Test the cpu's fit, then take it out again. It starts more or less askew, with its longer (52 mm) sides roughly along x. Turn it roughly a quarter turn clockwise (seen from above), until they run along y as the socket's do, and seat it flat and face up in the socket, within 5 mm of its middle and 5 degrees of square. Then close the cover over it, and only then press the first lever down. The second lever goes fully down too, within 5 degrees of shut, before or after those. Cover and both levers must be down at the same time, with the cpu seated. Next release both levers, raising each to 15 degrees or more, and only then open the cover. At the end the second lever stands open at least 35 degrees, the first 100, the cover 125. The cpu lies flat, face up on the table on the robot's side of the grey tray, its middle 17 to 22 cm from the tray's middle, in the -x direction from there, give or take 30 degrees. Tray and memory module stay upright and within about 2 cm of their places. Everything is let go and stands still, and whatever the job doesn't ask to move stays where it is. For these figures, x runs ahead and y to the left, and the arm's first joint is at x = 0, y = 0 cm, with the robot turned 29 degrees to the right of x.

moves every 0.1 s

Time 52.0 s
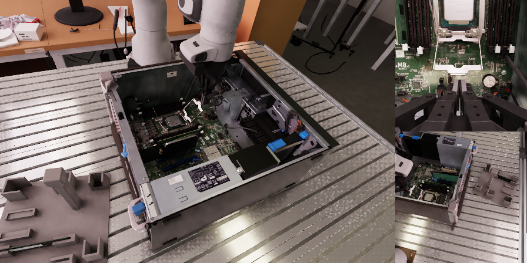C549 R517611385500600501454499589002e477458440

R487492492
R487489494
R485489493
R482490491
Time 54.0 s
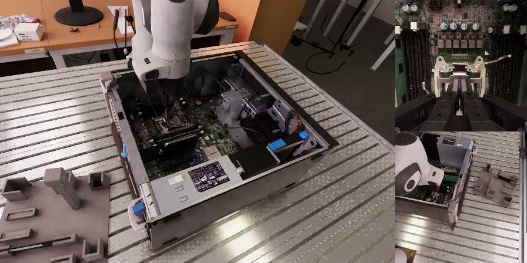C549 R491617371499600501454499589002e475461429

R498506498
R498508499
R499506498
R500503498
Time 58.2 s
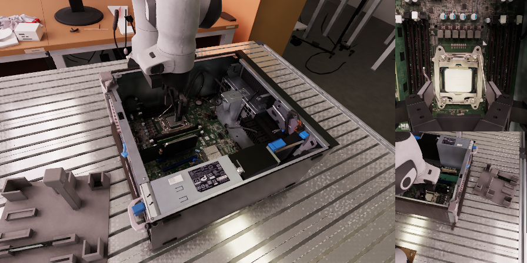C549 R494615373500600500454499589064e474460433

R502511500
R502509500
R501509499
R502508499
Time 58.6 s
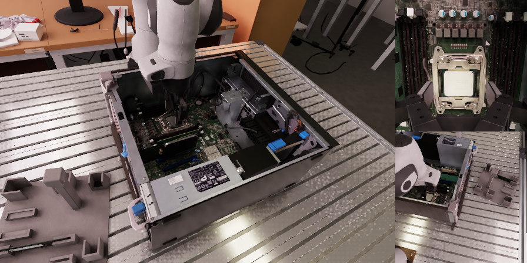C549 R494619373500600500454499589064e477461428

R501506499
R501506500
R500506500
R501505500
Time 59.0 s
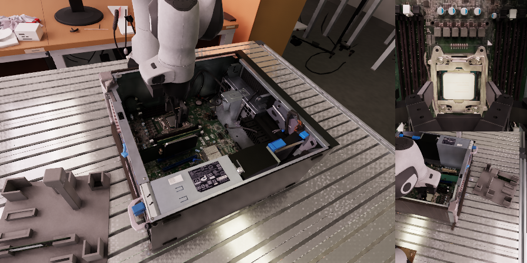C549 R495621373500600500454499589064e479462426

R501502499
hold
hold
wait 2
R500502500
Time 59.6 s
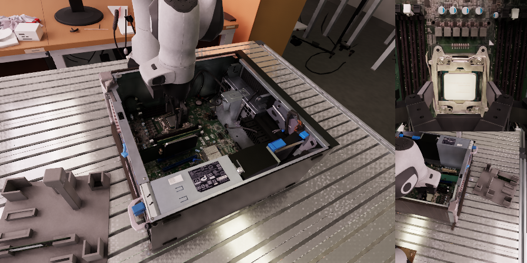C549 R495622373500600500454500589064e479463425

R500504500
R500505500
R500504500
R500503500
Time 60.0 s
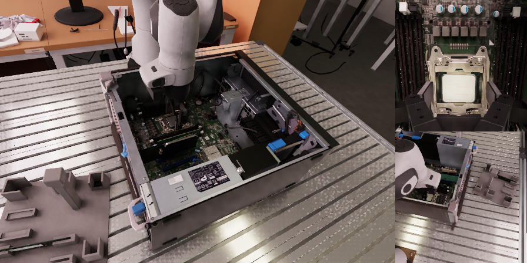C549 R495623373500600501454499589064e480464423

R500503499
R500503499
R500504499
R500500500
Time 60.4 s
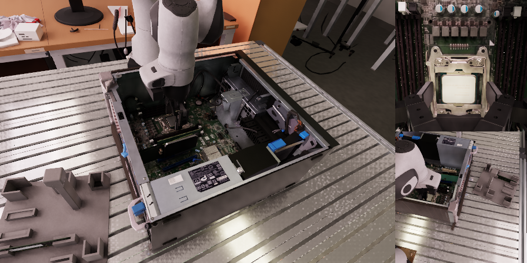C549 R495624373500600500454500589064e480464423

hold
hold
hold
hold
hold
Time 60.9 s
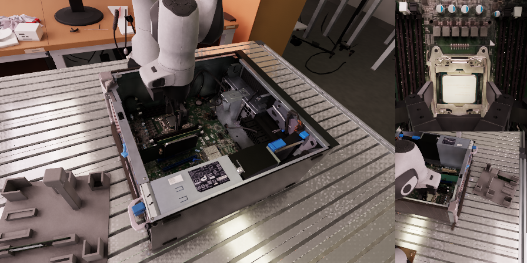C549 R495624373500600500454500589064e480464423

R498496499
R496492498
R486491492
R480493489
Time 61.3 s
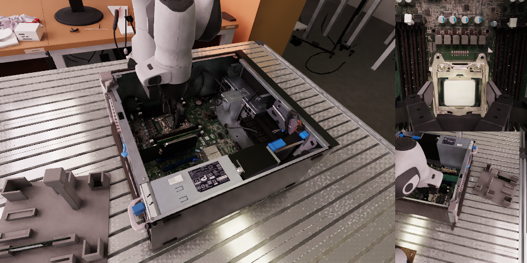C549 R491621371500600500454500589064e478463425

R481497491
R487498492501500501500
R491499493502500501500
R489499492502500501500
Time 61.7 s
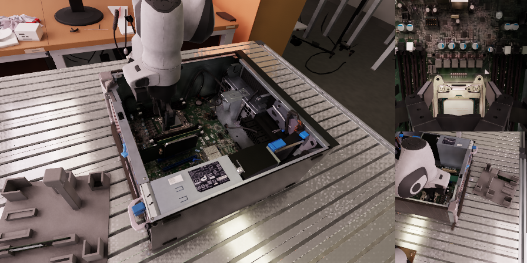C549 R485621368499600502454497589064e476463424

R490500493
R492500495501500501500
R494500495
R496499496
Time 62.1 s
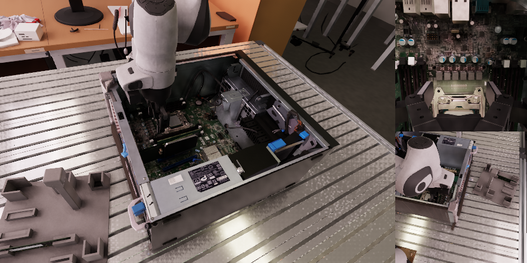C549 R482621366498600504454496589064e476463423

R497502497502500500500
R497504498
R496505495502500501500
R499503497
